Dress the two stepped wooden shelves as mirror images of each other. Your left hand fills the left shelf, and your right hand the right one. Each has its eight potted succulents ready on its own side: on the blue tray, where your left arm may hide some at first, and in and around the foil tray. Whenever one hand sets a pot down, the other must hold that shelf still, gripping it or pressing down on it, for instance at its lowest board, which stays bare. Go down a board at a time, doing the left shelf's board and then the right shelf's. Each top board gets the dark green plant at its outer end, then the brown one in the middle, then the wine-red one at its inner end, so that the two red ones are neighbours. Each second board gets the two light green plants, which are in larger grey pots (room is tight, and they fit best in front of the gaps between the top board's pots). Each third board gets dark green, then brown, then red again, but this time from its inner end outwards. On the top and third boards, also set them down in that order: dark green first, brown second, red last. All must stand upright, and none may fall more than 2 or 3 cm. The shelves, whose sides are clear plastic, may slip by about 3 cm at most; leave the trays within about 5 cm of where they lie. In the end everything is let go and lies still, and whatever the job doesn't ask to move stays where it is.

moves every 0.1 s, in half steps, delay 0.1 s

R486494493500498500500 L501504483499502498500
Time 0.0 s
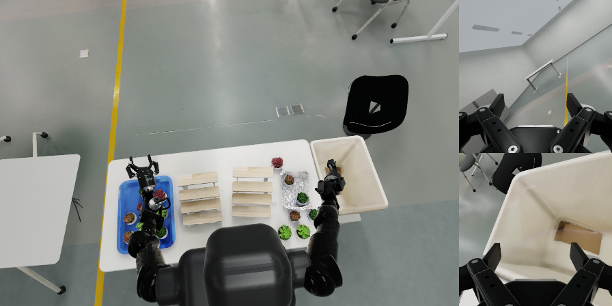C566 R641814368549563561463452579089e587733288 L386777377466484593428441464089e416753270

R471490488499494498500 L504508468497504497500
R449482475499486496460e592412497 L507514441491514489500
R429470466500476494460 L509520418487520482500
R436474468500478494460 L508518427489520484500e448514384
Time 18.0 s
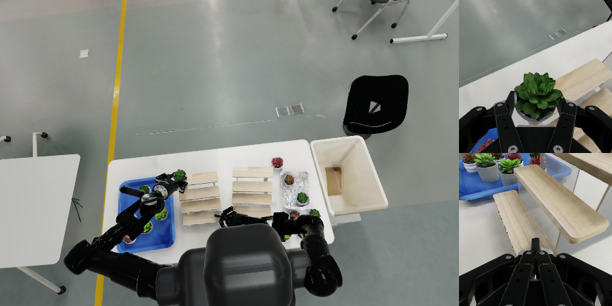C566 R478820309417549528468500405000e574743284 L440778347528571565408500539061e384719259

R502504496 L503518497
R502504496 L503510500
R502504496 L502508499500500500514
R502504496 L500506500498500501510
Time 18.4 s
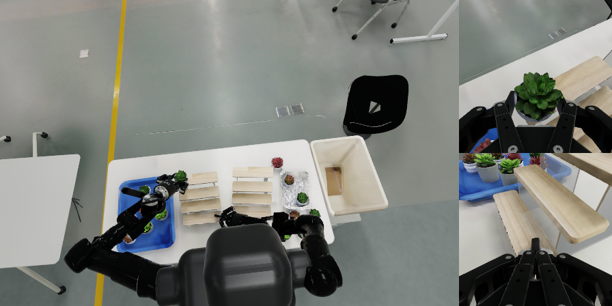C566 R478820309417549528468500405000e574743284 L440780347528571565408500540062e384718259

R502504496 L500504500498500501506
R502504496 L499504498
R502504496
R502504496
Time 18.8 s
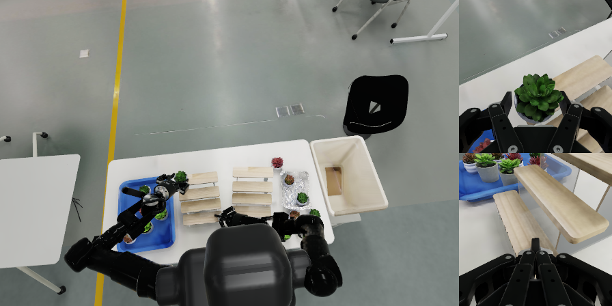C566 R478820309417549528468500405000e574743284 L440780347528571565408500540070e384718260

R502504496 L497488490
R502504496 L492476481
R502504496 L481464466
R502504496 L471456454
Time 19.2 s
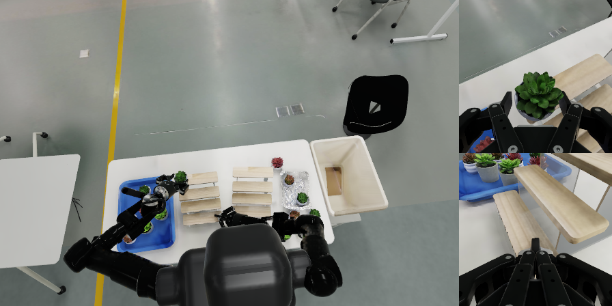C566 R478820309417549528468500405000e574743284 L440780346527571564408500540070e384717259

R502504496 L451466442497500503500
R502504496 L434482433493500504500
R502504496 L437490438491500502500
R502504496 L425506438488500505505
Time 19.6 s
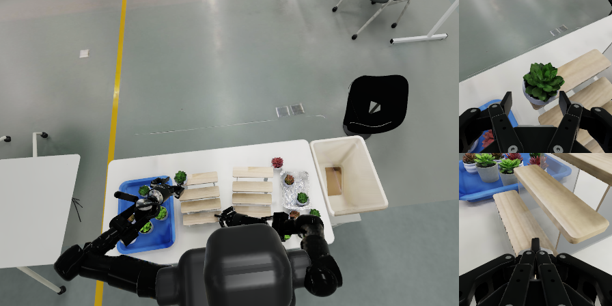C566 R478820309417549528468500405000e574743284 L435776341526572564408499539070e381711253

R502504496 L418518438488502505505
R502504496 L408528436487502506500
R502504496 L423528447488502505500
R502504496 L418534447487500506500
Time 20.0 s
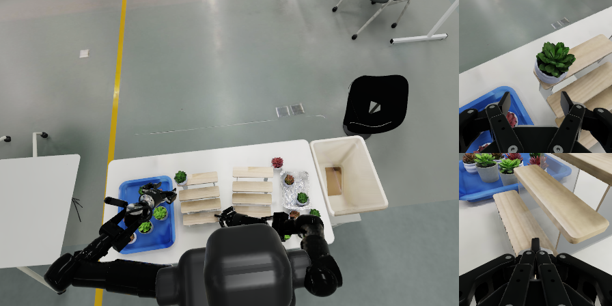C566 R478820309417549528468500405000e574743284 L425778333525576560408499540074e380705246

R502504496 L413540445484500506500
R502504496 L405546442484500506500
R502504496 L419540451487500506500
R502504496 L416542451487502506500
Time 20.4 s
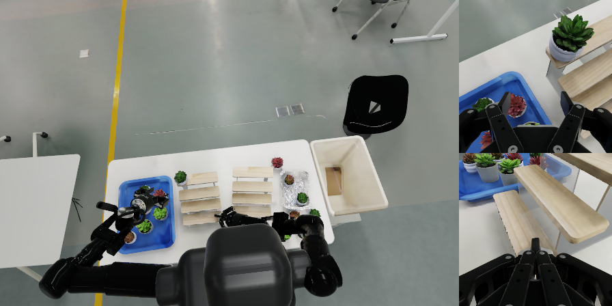C566 R478820309417549528468500405000e574743284 L416782329524579556408499539074e380701243

R502504496 L412544449485502507500
R502504496 L405550444482502507500
R502504496 L420542453487500506500
R502504496 L416546451484500506500
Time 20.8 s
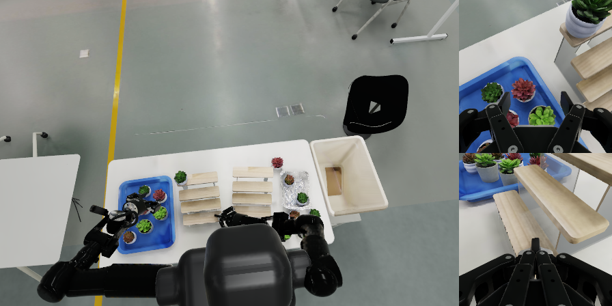C566 R478820309417549528468500405000e574743284 L407786324522582552408499540074e380699241

R502504496 L412548449484500506500
R502504496 L405554447484500506500
R502504496 L418544454487500506500
R502504496 L417548452487500506500
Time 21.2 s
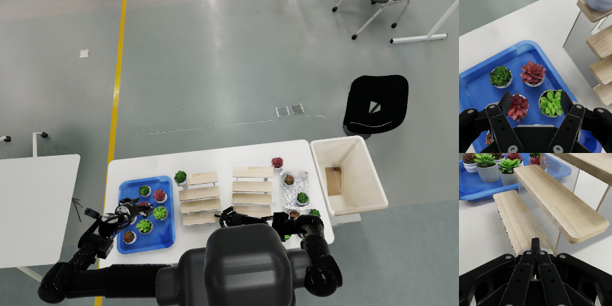C566 R478820309417549528468500405000e574743284 L397791319520586548408499539074e380699240

R502504496 L415550449484502506500
R502504496 L408556447484502506500
R502504496 L424548454485502505500
R502504496 L421552454485502505500
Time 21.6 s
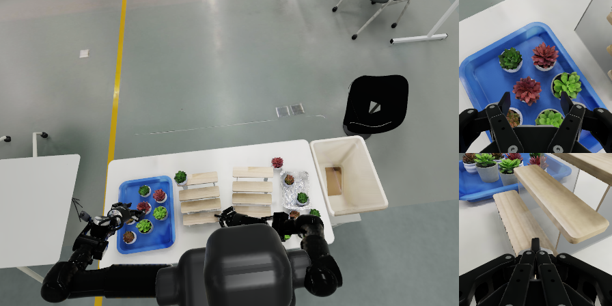C566 R478820309417549528468500405000e574743284 L387797314517588543408499539074e380700240

R502504496 L420556453484502506500
R502504496 L416560451484502506500
R502504496 L428552456485502505500
R502504496 L435552461487500503500
